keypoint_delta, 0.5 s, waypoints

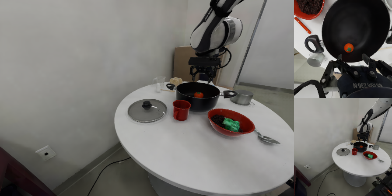R 326 233 610, 11 98 16, -80 -1 60, 79. Camera 370, -3 47 88, 100 7 0

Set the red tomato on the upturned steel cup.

R510611524502498500511502497
